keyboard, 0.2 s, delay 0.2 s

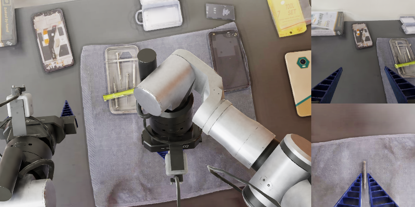R 34 1089 155, 5 90 -43, -100 1 -10, 14. L -240 1010 258, -1 61 80, 100 -7 7, 93. Camera 1117, 0 97 25, 100 0 0

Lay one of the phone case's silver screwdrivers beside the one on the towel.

R> d45 r18 w15 i4 q5 j3 z41 L> d35 f9 w22 k6 q13 l14 x66
